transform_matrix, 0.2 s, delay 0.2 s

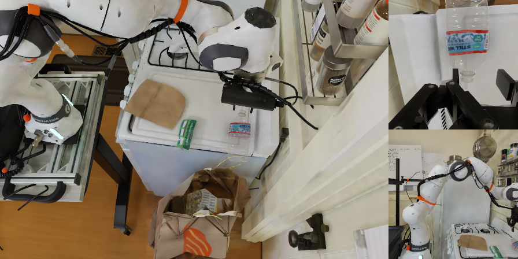R 680 -45 169, 5 -4 -100, -97 23 -6, 50. Camera 529 -504 909, -1 46 -89, 100 1 0
matrix: -0.231 -0.972 0.051 0.680 -0.972 0.230 -0.039 -0.045 0.026 -0.058 -0.998 0.169; gripper: 0.050

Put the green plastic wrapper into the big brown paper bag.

matrix: -0.160 -0.986 0.051 0.685 -0.987 0.160 -0.006 -0.043 -0.002 -0.052 -0.999 0.168; gripper: 0.051
